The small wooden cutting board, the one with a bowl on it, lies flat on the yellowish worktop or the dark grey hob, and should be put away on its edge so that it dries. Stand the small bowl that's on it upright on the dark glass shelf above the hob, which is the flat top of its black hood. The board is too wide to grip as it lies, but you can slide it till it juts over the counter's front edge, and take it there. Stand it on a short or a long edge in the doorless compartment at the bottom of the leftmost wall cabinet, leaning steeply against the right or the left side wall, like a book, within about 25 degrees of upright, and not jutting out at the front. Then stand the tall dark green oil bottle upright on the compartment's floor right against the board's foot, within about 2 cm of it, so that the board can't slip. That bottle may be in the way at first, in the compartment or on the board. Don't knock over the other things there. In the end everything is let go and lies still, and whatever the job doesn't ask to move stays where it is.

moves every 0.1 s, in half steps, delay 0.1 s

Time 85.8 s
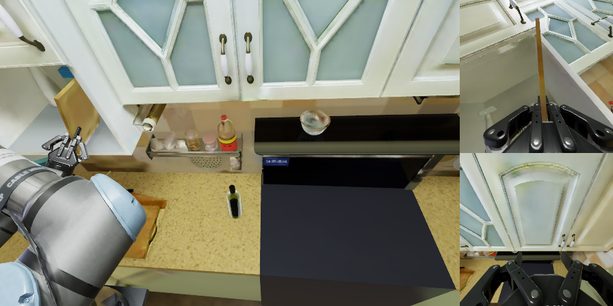C549 R638524333507555583600500492087 L363617391530458585587550494012

L528498540495500486490
L528498540495500486490
L528498540495500486490
L528500540495500488490
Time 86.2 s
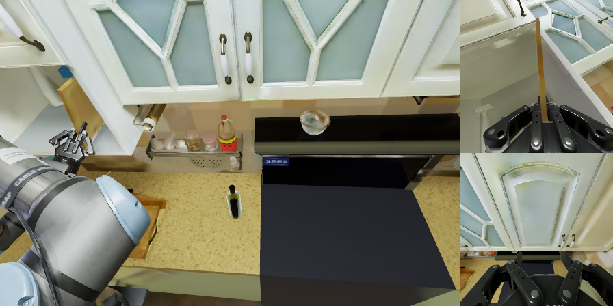C549 R638524333507555583600500492087 L366617395528458586589545493012

L528500542495500488490
L528500542495500488490
L528500542495500486490
L528498540495500486490
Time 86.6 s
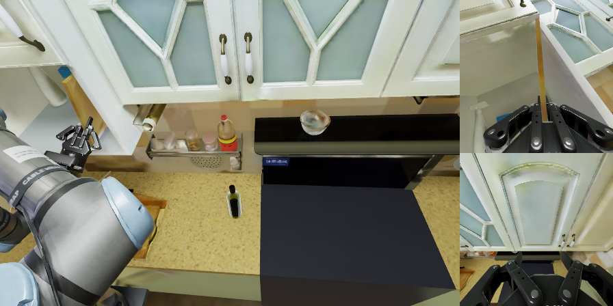C549 R638524333507555583600500492087 L369616400526458587591540492012

L526500542495500488490
L526502542497500490490
L526504542497500492490
L519504533
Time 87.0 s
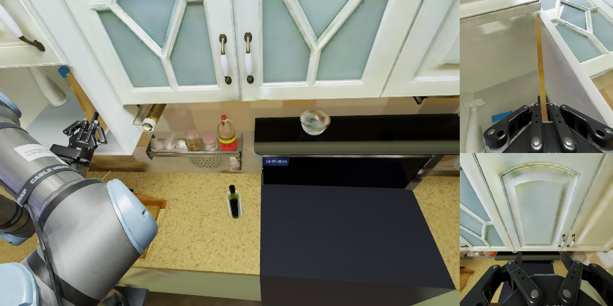C549 R638524333507555583600500492087 L372616405524459588593536491012

L514508523
L507510513
L505512506
L502514502
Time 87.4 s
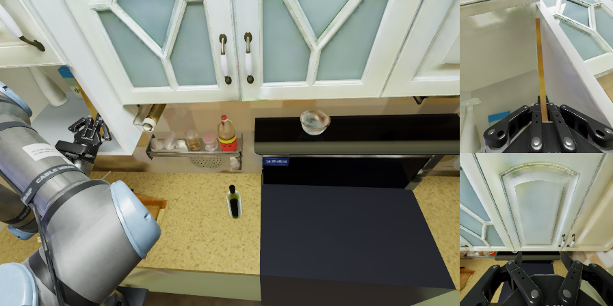C549 R638524333507555583600500492087 L374616409524459588594534491012

L502512500
L500510500
L500508500500500500517
L500504500500500500517
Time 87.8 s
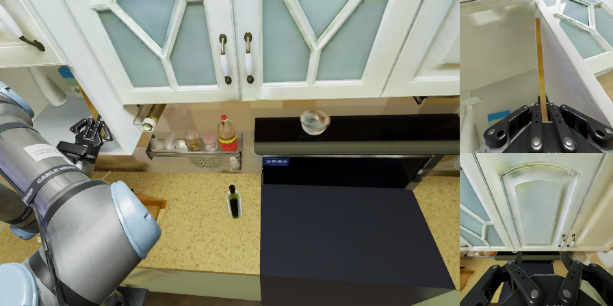C549 R638524333507555583600500492087 L374617409524459588594534491012

L500504500500500500517
L500502500500500500517
L499502488500500500508
L498500476
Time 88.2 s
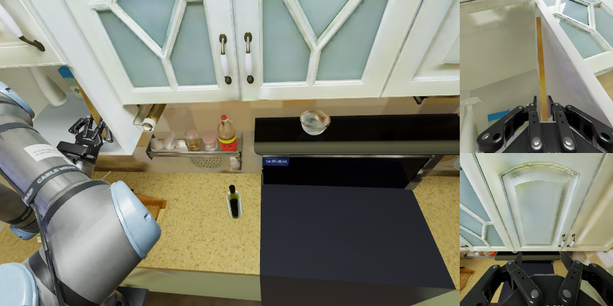C549 R638524333507555583600500492087 L374617409524459588594534491029

L499500464
L497498460
L496496458
L497498466
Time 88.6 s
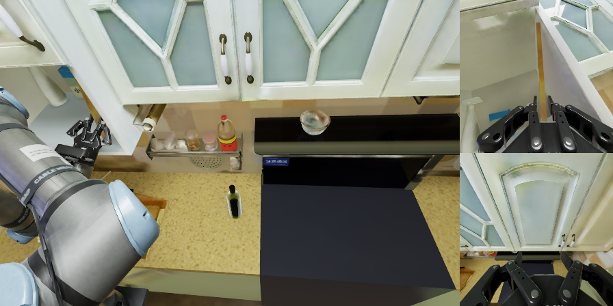C549 R638524333507555583600500492087 L374617406524459588594534491028

L497498468500500500540
L497498470500500500540
L498498472500500500540
L498498472500500500540
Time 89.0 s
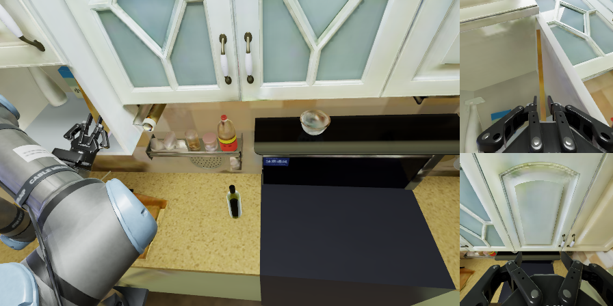C549 R638524333507555583600500492087 L374617402524459588594534491035

L498498474500500500540
L498498476500500500530
L498498478500500500520
L498498480500500500520
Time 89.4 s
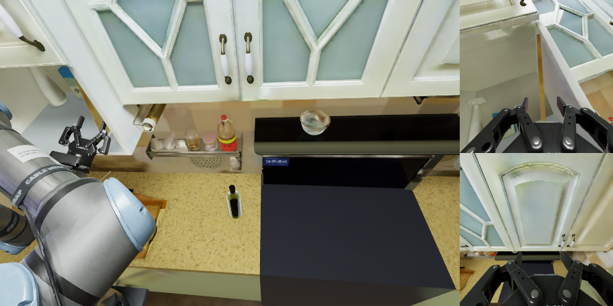C549 R638524333507555583600500492087 L374617399524459588594534491074

L498498482500500500508
L499498484
L499498486
L499500488
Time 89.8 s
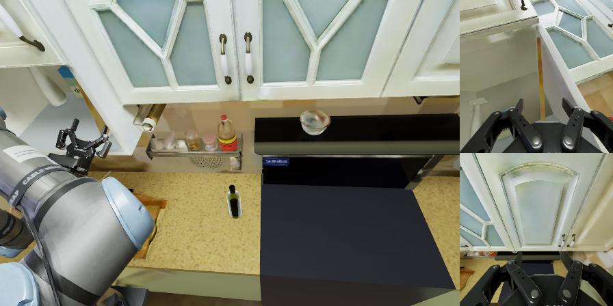C549 R638524333507555583600500492087 L373616396524459588594534491088

L499500488
L499500490
L501500490
L501500490
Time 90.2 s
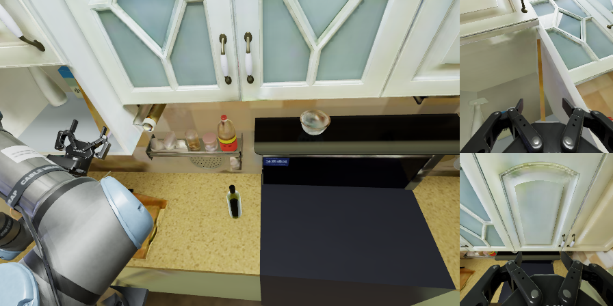C549 R638524333507555583600500492087 L373616395524459588594534491088

L501500490
L499500490
L499500490
L499500490
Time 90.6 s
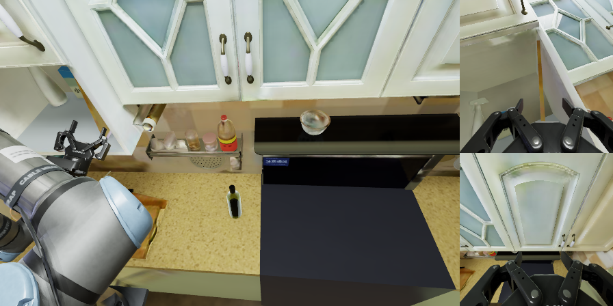C549 R638524333507555583600500492087 L373616394524459588594534491088

L499500490
L499500490
L499500492
L499500494
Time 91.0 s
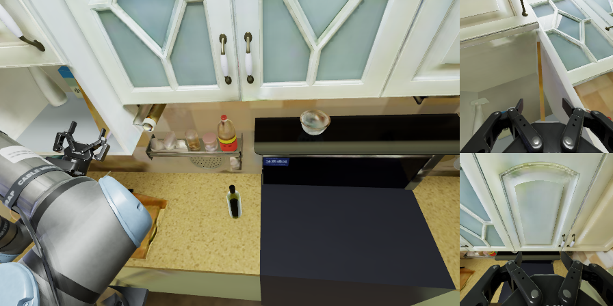C549 R638524333507555583600500492087 L373616393524459588594534491088

L500500496
hold
hold
hold
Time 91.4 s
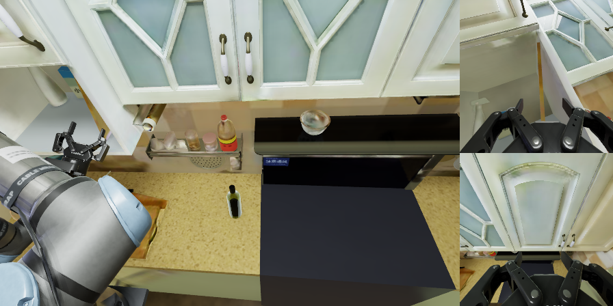C549 R638524333507555583600500492087 L373616393524459588594534491088

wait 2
L503518494
L512562475496504496500
L524624452491508493500
L538684430485510489500
L549724419479510488500
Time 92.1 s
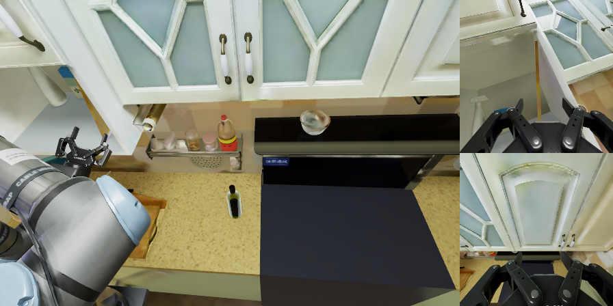C549 R638524333507555583600500492087 L374622390525460588594533489088

L553730421477508488500
L547696436481506490500
L534638457485504493500
L522584474492502495500
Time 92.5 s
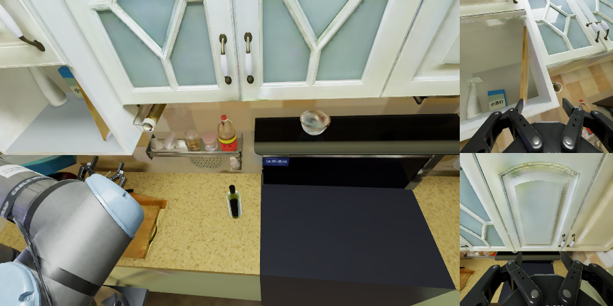C549 R638524333507555583600500492087 L380648381526466590595527483088

L511544487
L505522494
L502510496
L502506498
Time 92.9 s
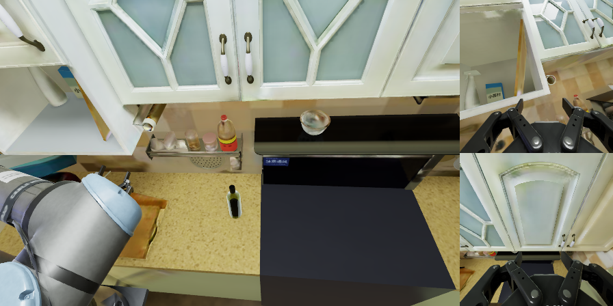C549 R638524333507555583600500492087 L382655378526468591595525482088

L502504498
hold
hold
L508510503498502500500
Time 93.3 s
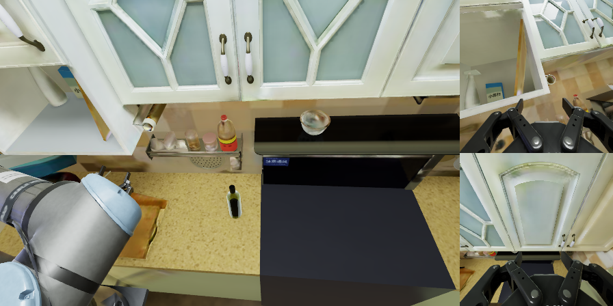C549 R638524333507555583600500492087 L382655378526468591595525482088

L529534512494508501500
L558572521488520499500
L595618534480532500500
L630668543472542500500
L661714548462550503500
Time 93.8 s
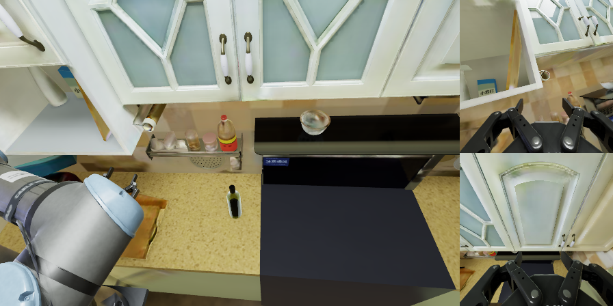C549 R638524333507555583600500492087 L388663380533472590593524474088

L632678539468540503500
L646706540462542505500
L658734539458542508500
L627692529466534507500
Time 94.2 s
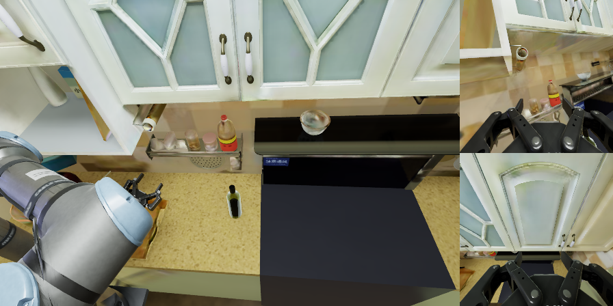C549 R638524333507555583600500492087 L405686386549485586586520454088

L643724530461534509500
L651748531457534512500
L622702524465526509500
L631724527461524511500
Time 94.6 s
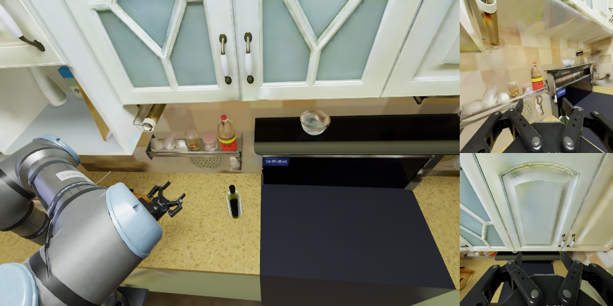C549 R638524333507555583600500492087 L422713390562501578577514438088

L633734529461518513500
L604688523469514513500
L609698527469510513500
L607694529471506513500
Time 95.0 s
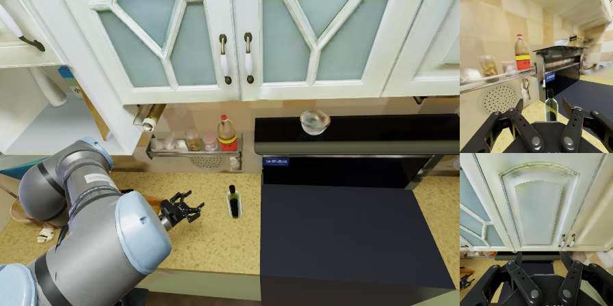C549 R638524333507555583600500492087 L437739393568516571571507430088

L609696531471502513500
L607686531475500512500
L597662530479498510500
L580628525485496507500
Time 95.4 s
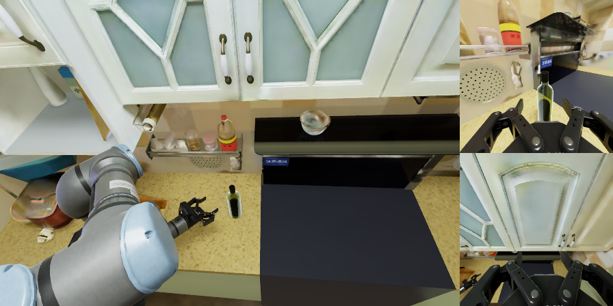C549 R638524333507555583600500492087 L450762396569528567569503428088

L560592519488496505500
L539558511494496503500
L523532506
L512516501
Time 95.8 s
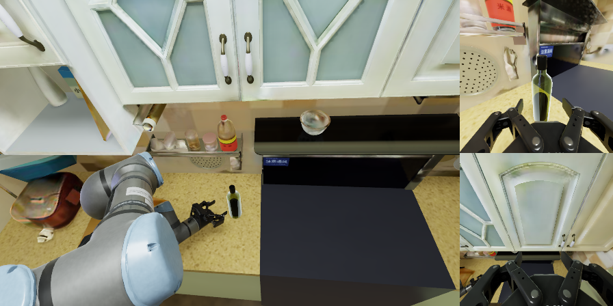C549 R638524333507555583600500492087 L458775399567534567571500429088

L508508499
L504504500
L504502500
L504502498
